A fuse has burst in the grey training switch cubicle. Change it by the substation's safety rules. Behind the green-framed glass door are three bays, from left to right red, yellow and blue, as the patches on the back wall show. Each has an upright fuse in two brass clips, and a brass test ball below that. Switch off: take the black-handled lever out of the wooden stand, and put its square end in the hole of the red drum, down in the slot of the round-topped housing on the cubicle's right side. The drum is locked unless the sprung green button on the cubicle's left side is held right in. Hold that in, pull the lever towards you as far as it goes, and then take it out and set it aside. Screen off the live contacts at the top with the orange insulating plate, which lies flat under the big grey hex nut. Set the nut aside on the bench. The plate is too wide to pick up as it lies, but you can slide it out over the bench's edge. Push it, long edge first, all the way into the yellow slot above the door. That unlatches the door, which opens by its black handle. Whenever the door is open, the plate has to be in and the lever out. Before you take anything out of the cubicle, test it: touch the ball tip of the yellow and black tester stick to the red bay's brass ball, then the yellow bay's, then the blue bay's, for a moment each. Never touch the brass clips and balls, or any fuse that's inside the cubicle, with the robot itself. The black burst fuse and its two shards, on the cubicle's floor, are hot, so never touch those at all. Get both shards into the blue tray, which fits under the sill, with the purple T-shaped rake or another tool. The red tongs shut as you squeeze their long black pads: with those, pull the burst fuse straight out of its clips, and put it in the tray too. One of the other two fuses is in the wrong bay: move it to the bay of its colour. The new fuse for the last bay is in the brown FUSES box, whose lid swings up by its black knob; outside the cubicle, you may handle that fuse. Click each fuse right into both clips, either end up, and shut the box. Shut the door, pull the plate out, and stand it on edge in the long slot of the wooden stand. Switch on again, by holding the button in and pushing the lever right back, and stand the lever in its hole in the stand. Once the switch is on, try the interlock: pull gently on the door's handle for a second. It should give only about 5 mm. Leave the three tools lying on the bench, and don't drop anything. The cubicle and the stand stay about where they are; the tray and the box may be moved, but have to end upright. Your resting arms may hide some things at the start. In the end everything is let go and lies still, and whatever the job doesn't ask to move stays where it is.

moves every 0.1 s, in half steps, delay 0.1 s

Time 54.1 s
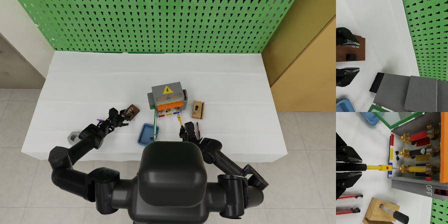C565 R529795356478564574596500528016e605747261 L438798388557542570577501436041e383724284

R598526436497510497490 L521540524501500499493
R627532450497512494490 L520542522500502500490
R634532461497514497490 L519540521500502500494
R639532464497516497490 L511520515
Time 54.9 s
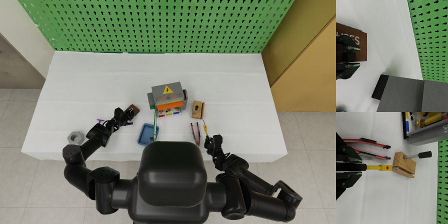C565 R573802341491563577599501511016e625724242 L442808394558542570577500436019e392733289

R541574482496504496490 L488488505488486484491
R512560489 L478482506483478475491
R509540498 L470480505479472468491
R507518502500502497519 L464478505479470465490
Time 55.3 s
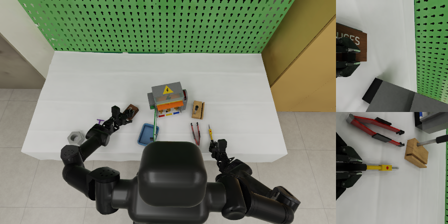C565 R580814338493564576600500509016e623726239 L440805395555540573583482447016e390732288

R507508499499502499519 L461478505479470462490
R507506496499500499515 L456480505481468458490
R507506496 L455480503484468458490
R507506496 L452484500487468458490
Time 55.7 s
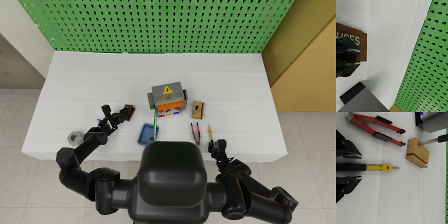C565 R580815339493564576600500509033e622727239 L432800397549536579582451471016e388731284

R507504496 L452484497488468457490
R506504497 L448486496492468456490
R503504497 L448488493495468456490e498516467
L448492490498468456490e501518465
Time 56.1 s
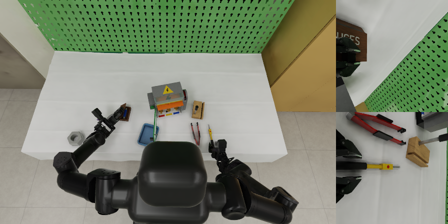C565 R581815339494564576600500508033e622727239 L422797397540527587566425493016e386731279

L448494487500468455490
L455498486502472460490
L462498488503476468490
L461500489501486477514
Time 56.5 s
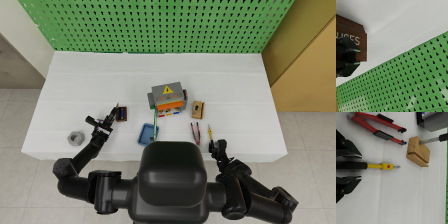C565 R581815339494564576600499508033e622727239 L412796395527517595540408505016e386734274

L455502489501494486509
L447508491500498494510
L447516491
L465514494
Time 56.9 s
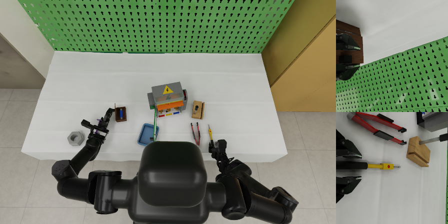C565 R581815338494564576600499508033e622727239 L404796393525512596530405504027e386734273

L486510496
L500506497
L500506497
L500506497
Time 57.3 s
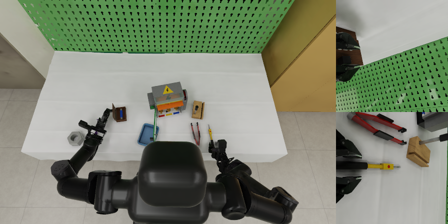C565 R581815338494564576600499508033e623726239 L400797392525513596531405505029e385733272

L501506499
L501506499
L501506499
R502468493 L481492490499500501507
R502436485 L457478482499500501507
R467416490504492502500 L446478460498506518509
R431418492505484503500 L449488441495512534506
R394446504508476503492 L458508414490518552500
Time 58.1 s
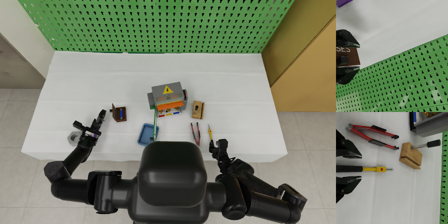C565 R575801336490563577599500513033e626721241 L391793386526518595542409505038e380725269

R374474519511472503492 L465524395487522566500
R360482526512474508489 L464532382483526574500
R361478531512474508493 L464534376482528575500
R361476531512472508490 L461532376483526574500
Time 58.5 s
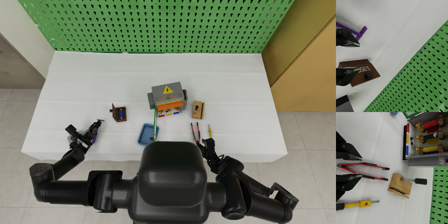C565 R552799338476559577595500530023e621729242 L385797367527538589578438502039e373711264

R361478531514472506493 L463532375483526574500
R361480531514472506491e436576531 L468528389484522563500
R362482529512472508494e433570536 L472524406486518553500
R364480528512474508493 L480516432491514541500
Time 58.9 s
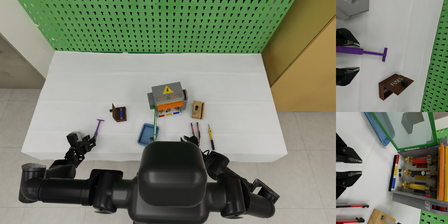C565 R520796344455550574586501551011e608745248 L377803343515560579599489489039e370696263

R364482528511472506500 L486512448493510528500
R371484524510476505492 L493506474496506514500
R385484522510482505495 L499502490
R403490512505492503500
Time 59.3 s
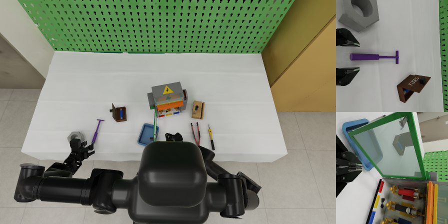C565 R498794348443544569577500563000e596754256 L375805337511564576599501485039e370693264

R419494508
R423494507501504501500
R426494510501508501500
R426496513500510500500
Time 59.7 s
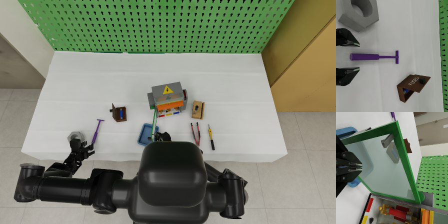C565 R481793349444543571578499563000e583760262 L375805337511564576599501485039e370693264

R425496519500510500500
R435494523501510501500
R448494525501508501500
R460496525500506500500
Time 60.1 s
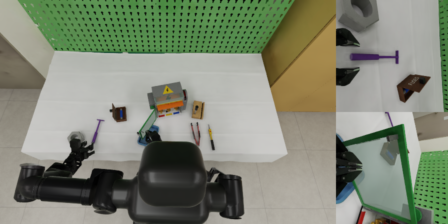C565 R468794353449543575582499557000e568763265 L375805337511564576599501485039e370693264

R465494526501506501500
R480500510497496497514
R493504493495488494507e520488541
R516510473489472485511e558480553
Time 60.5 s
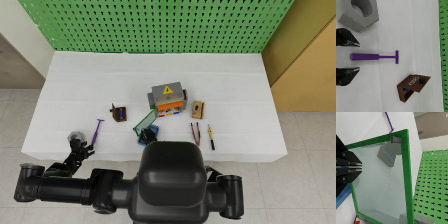C565 R462794355450545574582499557005e563762269 L375805337511564576599501485039e370693264

R529516458487456477506
R539516451486450475517
R540518446484446474513
R540520448484448474519
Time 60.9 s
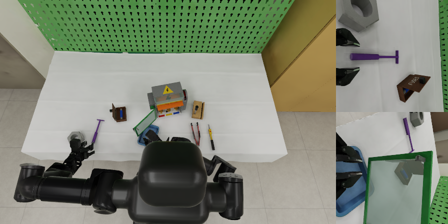C565 R467800344438562548559496580019e575757279 L375805337511564576599501485039e370693264

R538516452486452475513
R530512465488462481513
R522508477494472487507
R512502492499486493500
